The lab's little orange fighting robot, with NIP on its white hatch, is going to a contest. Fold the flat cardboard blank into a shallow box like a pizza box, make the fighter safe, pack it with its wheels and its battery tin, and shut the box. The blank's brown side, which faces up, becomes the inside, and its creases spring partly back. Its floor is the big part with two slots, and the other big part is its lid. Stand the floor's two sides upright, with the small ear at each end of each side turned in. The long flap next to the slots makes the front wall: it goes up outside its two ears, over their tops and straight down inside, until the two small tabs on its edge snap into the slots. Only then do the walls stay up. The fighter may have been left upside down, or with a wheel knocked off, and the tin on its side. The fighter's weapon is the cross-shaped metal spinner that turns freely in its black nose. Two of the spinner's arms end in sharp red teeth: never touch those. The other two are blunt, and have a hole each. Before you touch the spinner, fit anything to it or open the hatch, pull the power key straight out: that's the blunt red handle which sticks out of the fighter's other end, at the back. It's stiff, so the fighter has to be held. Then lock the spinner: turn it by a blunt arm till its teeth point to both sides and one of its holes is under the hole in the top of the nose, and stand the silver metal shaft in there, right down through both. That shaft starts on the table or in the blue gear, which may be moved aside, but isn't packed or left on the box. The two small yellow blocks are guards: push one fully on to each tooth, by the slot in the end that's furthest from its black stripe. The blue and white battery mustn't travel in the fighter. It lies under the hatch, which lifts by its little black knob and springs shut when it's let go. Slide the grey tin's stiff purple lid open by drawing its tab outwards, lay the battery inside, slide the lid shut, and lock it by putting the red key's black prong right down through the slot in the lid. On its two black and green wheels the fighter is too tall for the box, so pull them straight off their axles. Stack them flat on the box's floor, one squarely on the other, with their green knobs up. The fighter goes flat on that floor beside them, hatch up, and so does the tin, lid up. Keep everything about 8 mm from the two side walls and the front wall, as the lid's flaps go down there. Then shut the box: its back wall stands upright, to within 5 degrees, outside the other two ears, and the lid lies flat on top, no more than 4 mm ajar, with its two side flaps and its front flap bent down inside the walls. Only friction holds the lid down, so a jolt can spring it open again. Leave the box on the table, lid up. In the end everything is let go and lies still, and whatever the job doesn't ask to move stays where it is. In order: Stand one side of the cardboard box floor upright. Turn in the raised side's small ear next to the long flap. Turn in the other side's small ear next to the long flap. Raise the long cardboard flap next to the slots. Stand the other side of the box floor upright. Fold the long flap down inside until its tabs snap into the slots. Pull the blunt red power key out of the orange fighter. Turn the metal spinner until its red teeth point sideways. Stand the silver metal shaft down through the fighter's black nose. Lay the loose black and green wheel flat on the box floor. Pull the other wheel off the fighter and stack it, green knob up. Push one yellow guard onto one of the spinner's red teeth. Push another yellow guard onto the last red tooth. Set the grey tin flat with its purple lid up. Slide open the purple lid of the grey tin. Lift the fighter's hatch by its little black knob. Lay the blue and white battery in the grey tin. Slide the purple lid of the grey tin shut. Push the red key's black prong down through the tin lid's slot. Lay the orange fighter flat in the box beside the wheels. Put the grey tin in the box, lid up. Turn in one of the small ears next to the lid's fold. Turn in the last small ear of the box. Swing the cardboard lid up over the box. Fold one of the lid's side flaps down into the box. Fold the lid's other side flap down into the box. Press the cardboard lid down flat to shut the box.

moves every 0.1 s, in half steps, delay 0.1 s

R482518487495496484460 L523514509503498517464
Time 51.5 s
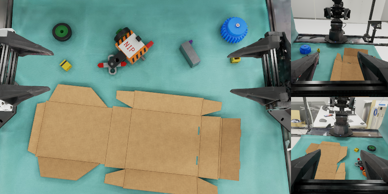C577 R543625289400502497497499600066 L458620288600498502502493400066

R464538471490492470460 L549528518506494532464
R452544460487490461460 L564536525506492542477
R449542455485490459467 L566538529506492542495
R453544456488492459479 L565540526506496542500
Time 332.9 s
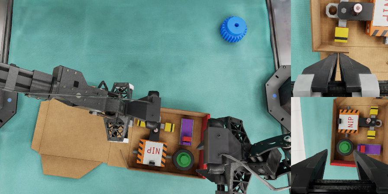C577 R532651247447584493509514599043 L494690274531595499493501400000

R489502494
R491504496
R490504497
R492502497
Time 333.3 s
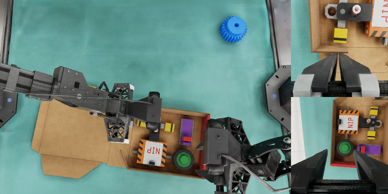C577 R531651247446584494509513599043 L494690274531595499493501400000

R494500498
hold
hold
hold
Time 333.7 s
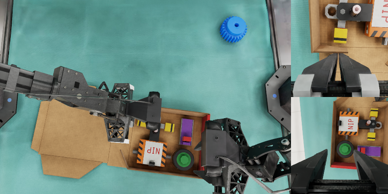C577 R530651246446584494508513599043 L494690274531595499493501400000

hold
R493498492499512502500 L486474505500500500530
R483494485496524502500 L472448507497500500530
R481492481496526502500 L466432512497500500521
R479490482495528504500 L453452527485502504500
R476490482495532504500 L441480546474502505500
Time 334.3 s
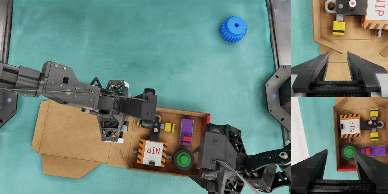C577 R527650243444583499522516596043 L490683274530595496492499400029

R479492485496528505500 L446494552472496507500
R482490484498528503500 L446498552470494507500
R479488485495530504500 L440504548467498508500
R481490486495528504500 L444504546468498506500
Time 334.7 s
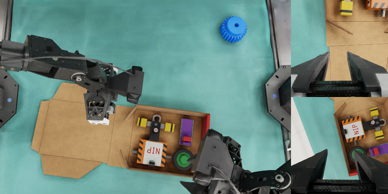C577 R524649240443582506537519591043 L482682281527595483490485402029

R481490486496528505500 L443504547468496506500
R479488485496530505500 L438504546464498508500
R481490486498528503500 L445504541467498508500
R480488483495530504500 L442506544467498508500
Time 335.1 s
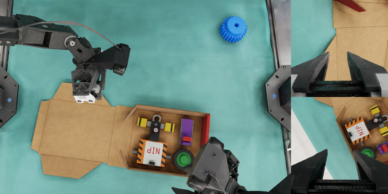C577 R520648237443581513552524582043 L472682290523591465490467406029

R477486483495534504500 L436512543464500511500
R482486487496528505500 L444512536467500511500
R481486486496530505500 L445510537468500509500
R479486487495532504500 L448508534470502507500
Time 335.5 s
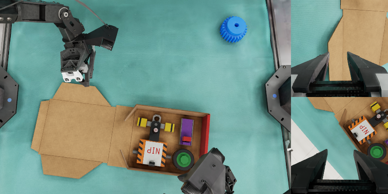C577 R516646233444580521566528570043 L463683299520584450492451413029

R483486490495528504500 L453508533472500507500
R481484489495530504500 L475504521483498503500
R481484486495534504500 L488502506490500500500
R487488491498524503500
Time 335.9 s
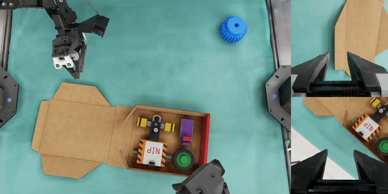C577 R511645229448580529579532553043 L455684304516578439495439421029

R490486493498520503500
R488484493498518503500
R488484493498518503500
R492486497498514503500
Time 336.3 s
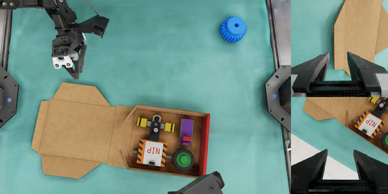C577 R508644227451580534584534542043 L455684304516577438494438422029

R495486496498514503500
R495484496498516503500
R492484497498518503500
R492484497498516503500
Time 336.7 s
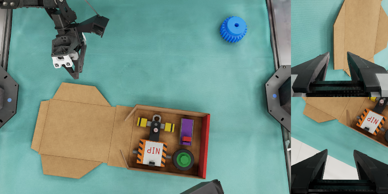C577 R507643225453580536587536534043 L455684304516576437494437422029

R497486500499510502500
R501488506
R502488507
R502486507
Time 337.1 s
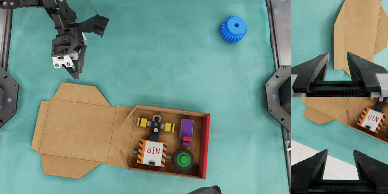C577 R506643224454580538588536529043 L455684304516576437494437422029

R502488507
R501488506
R501488506
R501490506
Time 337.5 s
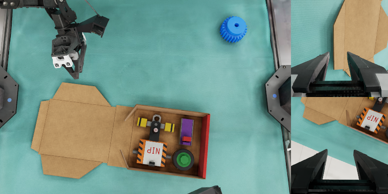C577 R506643224455580539589536529043 L455684304516576437494437422029

R499490504
R500492503
R502492501
R500494503
R500494503
R500494503
R502496501
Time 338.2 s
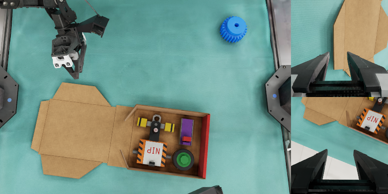C577 R506642225455580539589536529043 L455684304516576437494437422029

hold
hold
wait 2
L500522490
L499542482
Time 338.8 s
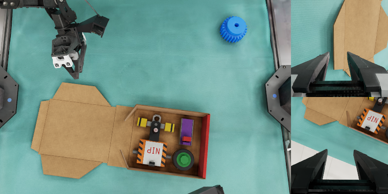C577 R506641225454580539588537529043 L455685304516576437494437422029

L495550476
L493544472
L492536474
L493522482
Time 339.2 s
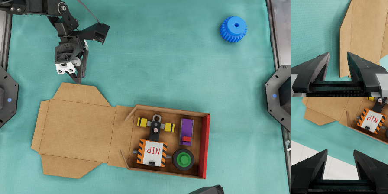C577 R506641225454580539589537529043 L455692302517576438494438422029

L493512480
L491506476
L493506472
L493502472
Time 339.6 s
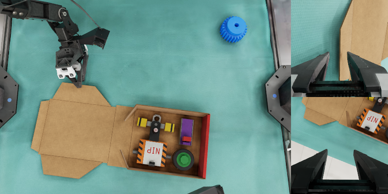C577 R506642225454580539589536529043 L455694300517576438494437422029

L492502474
L492500477
L494498481
L495496486
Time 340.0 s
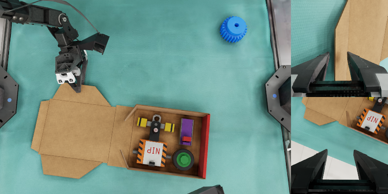C577 R506642225454580539589536529043 L454695296517576437495437423029

L494496491
L496496492
L496496495
L496496492
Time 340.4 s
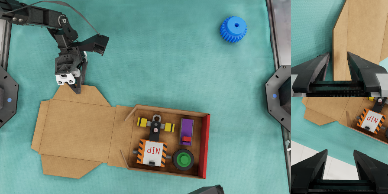C577 R506642225454580539589536529043 L454695296517576437495437423029

L496498495
L498498496
hold
hold
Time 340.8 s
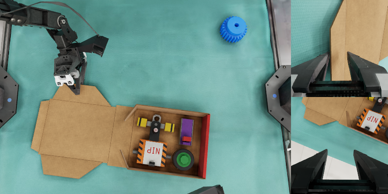C577 R506642225454580539589536529043 L454695295517576437494437422029

hold
hold
L500496500502500501484
L502492501500500500485
L503486502500500500491
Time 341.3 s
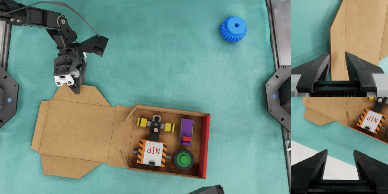C577 R506642225454580539589536529043 L454694295516576437494437422019

L502480501
L509468502495498516500
L516458505490494530500
L523448502487494538500
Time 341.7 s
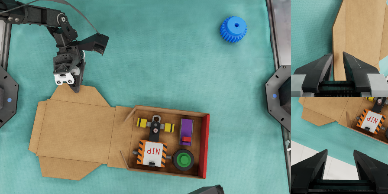C577 R506642225454580539589536529043 L454690295512576436500435424015

L526446502488494541500
L530450503489492542500
L533454499489490542500
L537456500490488540500
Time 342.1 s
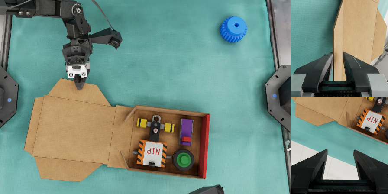C577 R506642225454580539589536529043 L458681294498572430522432430015

L541456498490486540500
L543458499492486541500
L544460498492486541500
L547464497493486540500
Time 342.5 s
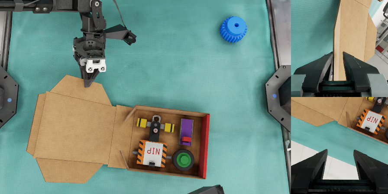C577 R506642225454580539589536529043 L464673294486565426546437437015

L547468497493484540500
L550472497496482539500
L552474496496480539500
L554476495496480539500
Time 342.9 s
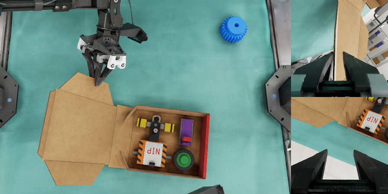C577 R506642225454580539589536529043 L471667293479558422567450445014

L552478494497480538500
L551480495497480538500
L552484494499480539500
L552488494500480537500
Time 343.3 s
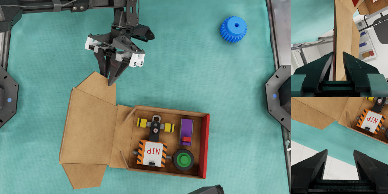C577 R506642225454580539589536529043 L478664292476552418582467454014

L555490493500480537500
L554494495500480537500
L552496494500480537500
L549500494503478537500
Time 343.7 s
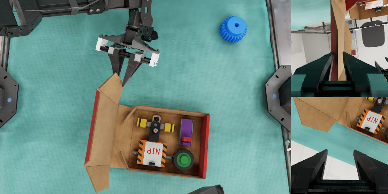C577 R506642225454580539589536529043 L488663291474545414594492468014

L546502494505478536500
L545504493505478536500
L542506494505480534500
L529504494503486522500
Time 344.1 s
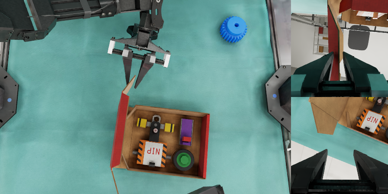C577 R506642225454580539589536529043 L494664291476541412597514480014

L525502496505490516500
L524502498505490516500
L524504498505490516500
L517502497504494511500
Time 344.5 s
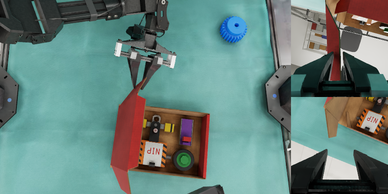C577 R506642225454580539589536529043 L498666290477540411595529489014

L517502497504494511500
L520502497505492514500
L520504497505492516500
L517500497506494512500
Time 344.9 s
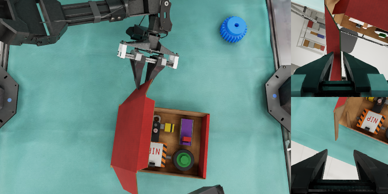C577 R506642225454580539589537529043 L501668290477540411593537493014

L511498498502496507500
L508496499
L506496499
L506496499
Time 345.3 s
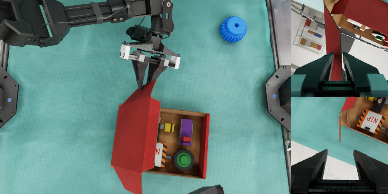C577 R506642225454580539589537529043 L502668290478541411591541496014

L506496499
L504496498
hold
hold
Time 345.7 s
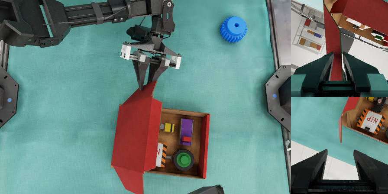C577 R506642225454580539589537529043 L502668290478541411591541496014

hold
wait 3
R487526511501498506489
R480544520501498508489
R477552525501498508493
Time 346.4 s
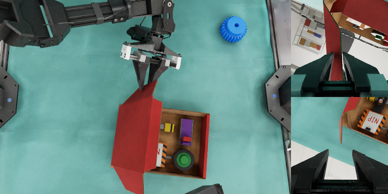C577 R505644225453579538588538530036 L502668290478541411591541496014

R477546528502500507500
R477536525
R479528522
R483526520
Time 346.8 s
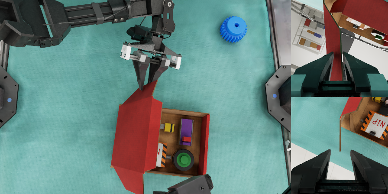C577 R502650228449577538586542531032 L502668290478541411591541496014

R485526517
R487526515
R487526515
R488530513
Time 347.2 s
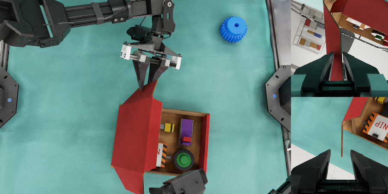C577 R500652230448577537585543531032 L502668290478541411591541496014

R487534515
R491532513504502495500
R494528511504502495500
R496526509504502495500
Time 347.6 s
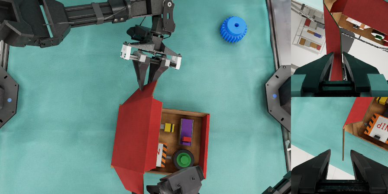C577 R499653231448577537585543530032 L502668290478541411591541496014

R497526508
R497526508
R497526508
R498520506
R496512505
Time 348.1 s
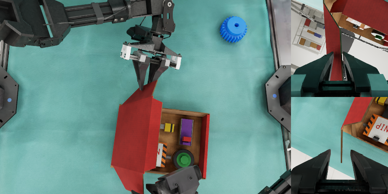C577 R499654231449577538585542530032 L502668290478541411591541496014

R499506502
hold
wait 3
R500500500500500500495
R500500500500500500495
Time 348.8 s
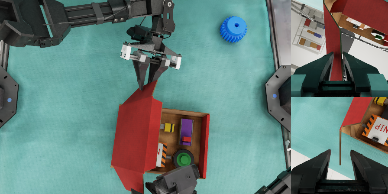C577 R498656232450577539586541530031 L502668290478541411591541496014

R500500500500500500494
R500500500500500500494
R500500500500500500494
R500500500500500500494
